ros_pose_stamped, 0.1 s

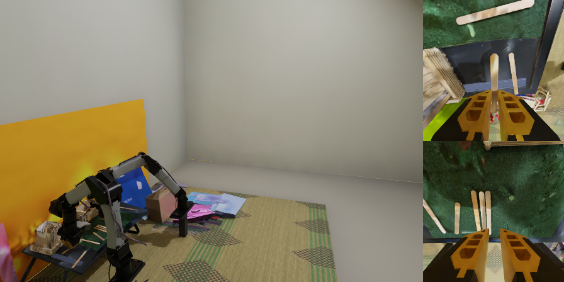R 300 21 71, 11 -5 -99, 1 -100 5, 16. L 308 270 60, 12 -3 -99, -99 6 -12, 8. Camera -665 1167 855, 30 -92 -25, -95 -31 0
right_pose: {position: {x: 0.2996, y: 0.0206, z: 0.0709}, orientation: {x: 0.998, y: 0.006, z: 0.057, w: 0.026}}
right_gripper: {position: 0.0157}
left_pose: {position: {x: 0.3078, y: 0.2700, z: 0.0600}, orientation: {x: -0.682, y: 0.728, z: -0.053, w: 0.033}}
left_gripper: {position: 0.0077}

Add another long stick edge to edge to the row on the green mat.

right_pose: {position: {x: 0.2951, y: -0.0030, z: 0.0914}, orientation: {x: 0.998, y: 0.019, z: 0.063, w: 0.009}}
right_gripper: {position: 0.0160}
left_pose: {position: {x: 0.3155, y: 0.2617, z: 0.0934}, orientation: {x: -0.752, y: 0.652, z: -0.077, w: 0.051}}
left_gripper: {position: 0.0047}
